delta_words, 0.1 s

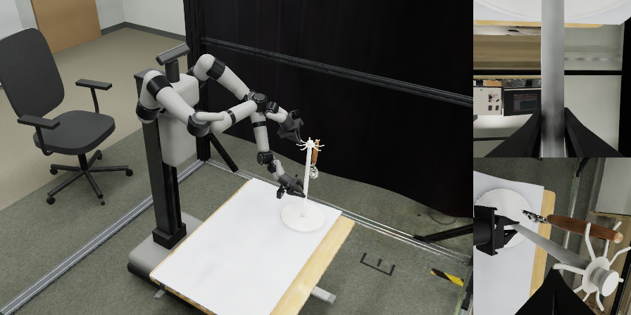R 270 982 1559, 56 83 -5, 77 -54 -34, 0. L 311 1253 1530, 78 43 -44, 50 0 87, 19. Camera 1393, 0 56 83, 100 0 0

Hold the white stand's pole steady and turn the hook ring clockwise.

R right 15 up 2 away 21 cw 1 tipright 1 L right 0 close 19
